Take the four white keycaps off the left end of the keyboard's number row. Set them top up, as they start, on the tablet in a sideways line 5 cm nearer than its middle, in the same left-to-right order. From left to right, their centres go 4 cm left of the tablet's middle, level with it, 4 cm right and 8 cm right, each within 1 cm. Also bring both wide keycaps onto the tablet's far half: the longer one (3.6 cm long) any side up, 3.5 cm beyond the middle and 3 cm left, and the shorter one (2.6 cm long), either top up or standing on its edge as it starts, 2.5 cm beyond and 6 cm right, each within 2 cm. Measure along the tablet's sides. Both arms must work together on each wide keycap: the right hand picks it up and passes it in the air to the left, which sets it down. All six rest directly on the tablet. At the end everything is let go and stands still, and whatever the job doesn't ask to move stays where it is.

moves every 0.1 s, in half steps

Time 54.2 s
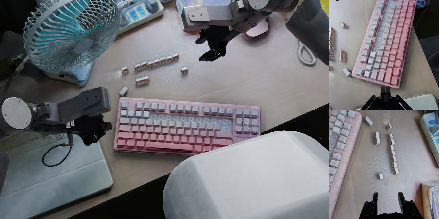C567 R527721381454589501477487596038e615670324 L476719330559579516515509402000e418674239

R471504511523444489500 L551504537498554535500
R472506507523444489500 L546506533502556532500
R474506502523444489500 L537508528504558531500
R475504500523444489500e477466530 L530510525507558530500
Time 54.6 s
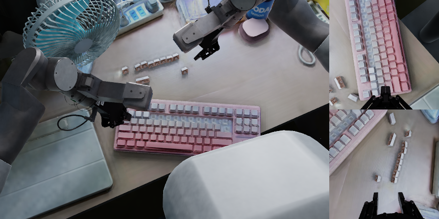C567 R521723381461592499438475575038e609665331 L485721335543590496472510404000e419660263

R477506500522446491500e479462529 L524512523507558528500
R482504504525444489500 L522512522509558524500
R482506502525444489500 L519512519511558523500
R480506497524444491500 L515512518512560521500
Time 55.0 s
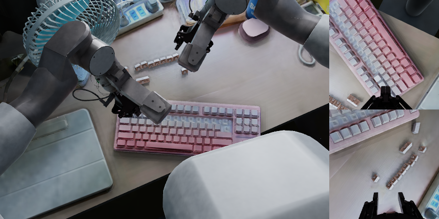C567 R517724381468595501412470538038e604660335 L490724339524596489433508426000e427649279

R482506498524446491500e483470518 L514514515513560517500
R484506499524446491500e485464518 L510514514514560515500
R487504502525444489500 L509514511513560513500e532464530
R486504497524444491500 L509514511513560511500e529458527
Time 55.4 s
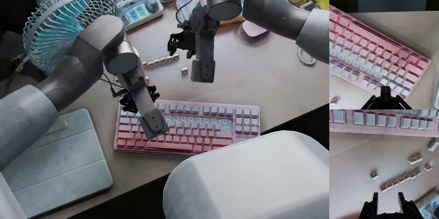C567 R514726381473596505404473494038e601655338 L493727341510599491407506463000e435644286

R484504497524444491500 L498514512514560513500
R485506495524444491500 L503514510515558512500
R481506494523444493500 L506512506512548508500
R484506492522444491500 L508510503509540505500e515474512
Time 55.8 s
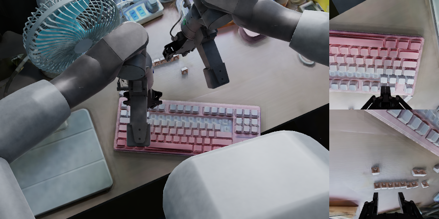C567 R511727380475596512414484452038e599655339 L493729343502600499400502501000e438640289

R484506492522444491500 L506506500503522503500e511468510
R481506494522444493500 L496500499501506504500
R486506491517454493500e495478509
R491506490515464494500e496466511
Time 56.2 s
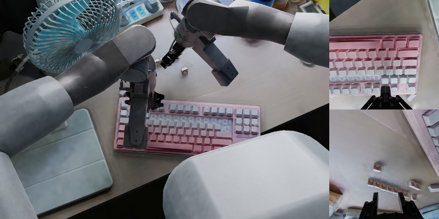C567 R508729379475595516437497422038e597653339 L494730343500600500400500508000e440637290

R497498501510480497500 Le503486503
R501498503 Le503486503
hold
R503500503
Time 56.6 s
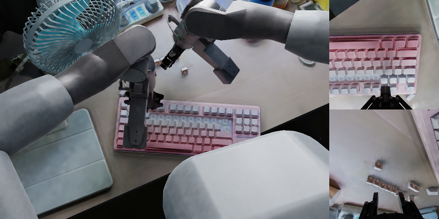C567 R508729379475595517441499419038e597651340 L493730343500600500400500507000e440636290

R503500503
R503500503
hold
hold
hold
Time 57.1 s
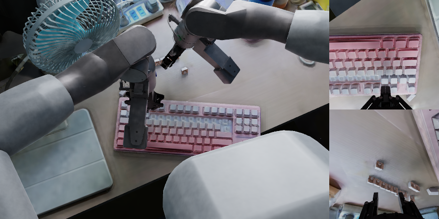C567 R508729379475595518441499419038e597651340 L494730343500600500400500507000e440636290

hold
L501510498
L500518494
L500526494
L499526496
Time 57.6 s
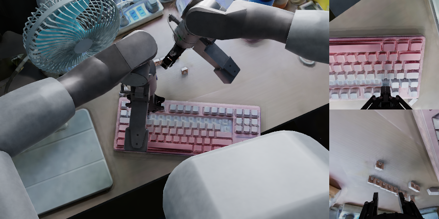C567 R508729379475595518441499419038e597651340 L494733343500600500400500508000e440637290

L499520497
L500514500
L508508501
L515508499
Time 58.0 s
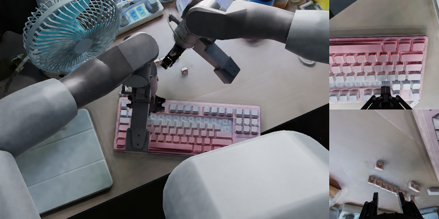C567 R508729379475595518441499419038e597651340 L495734343500600501400500508000e441638291

L518508496
L522506493
L515500493
L509492492
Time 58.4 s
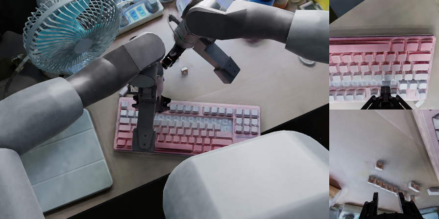C567 R508729379475595518441499419038e597651340 L498734343500600500400500507000e442638292

L499490496498500499525
L494490500500500500525
L493498502502500501520
L496504501
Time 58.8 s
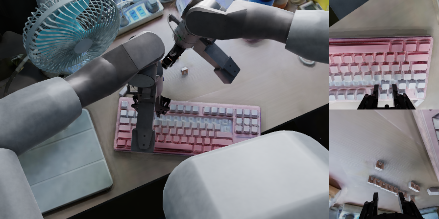C567 R508729379475595518441499419038e597651340 L497733342500600500400500508025e442637291

L497512501
L498518499
L498514499498500499482
L498506499498500499482
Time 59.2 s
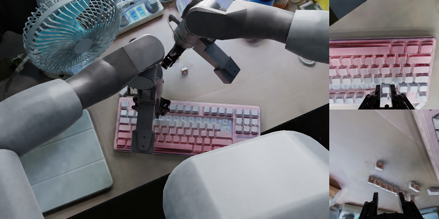C567 R508729379475595518441499419038e597651340 L497735342500600500400500508016e442639291

L497502501500498500490
L497502501500500500495
L498502499500500500495
L498502499500500500495
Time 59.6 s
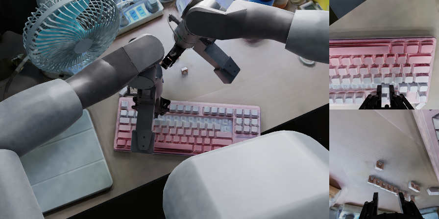C567 R508729379475595518441499419038e597651340 L497735342500600500400500508014e442638291

L497478501
L497454501
L499460504
L499484504
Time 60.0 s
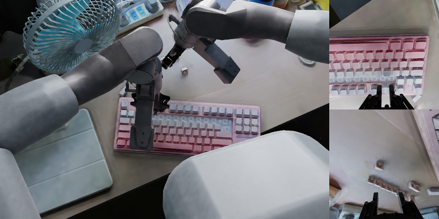C567 R508729379475595518441499419038e597651340 L497730342500600500400500508014e441635291

hold
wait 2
L487490489500494500490
L472480478500490500490
L440486452502482501490
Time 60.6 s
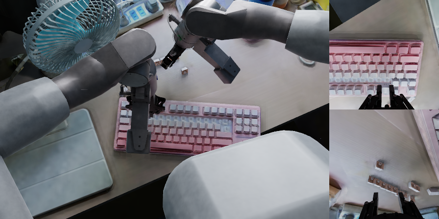C567 R508729379475595518441499419038e597651340 L493728339501600500400501502014e436633287

L416496431502476501490
L403504414497472501490e412474423
L403502414497472501490e417474415
L403502414500472500490
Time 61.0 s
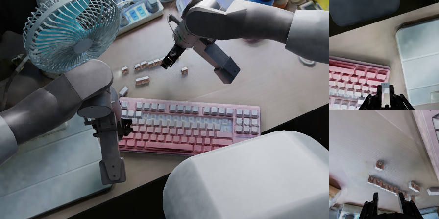C567 R508729379475595518441499419038e597651340 L474728323500600500402500482014e419630272

L402502416500470500490
L413508421500474500490
L422512431500478500490
L452530454498484499490
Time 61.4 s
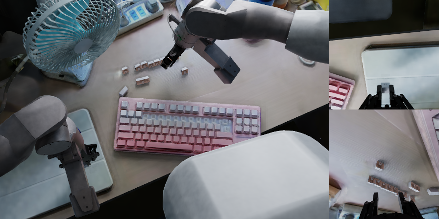C567 R508729379475595518441499419038e597651340 L457730309500600501406500465014e408630254

L474546476500490500490
L492544487
L497534490
L499518497498500499514
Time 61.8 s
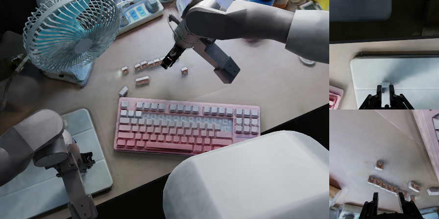C567 R508729379475595518441499419038e597651340 L455737306500600501407500462014e407632251

L501508498498500499509
L500504500500500500506
hold
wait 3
L503476503
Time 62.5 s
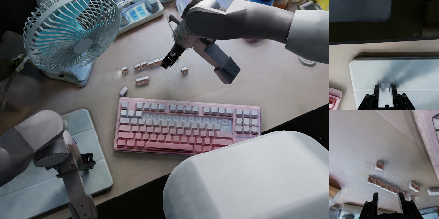C567 R508729379475595518441499419038e597651340 L455737306500600500407500462022e408632253

L504452506500502500500
L534448543502516501478
L563460575502526501478
L583474596502532501489
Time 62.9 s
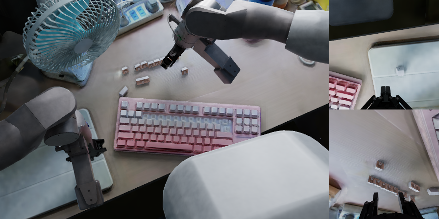C567 R508729379475595518441499419038e597651340 L464729315500600499403500474000e412630262

L586486601502532501500
L587492598503532499500
L585494592501532498500
L572496580500526500500
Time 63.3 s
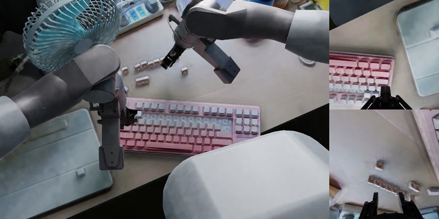C567 R508729379475595518441499419038e597651340 L481728334500600499400500497000e427630281

L563496570502522501500
L544506549502516501500
L531516534500510500500
L514514515
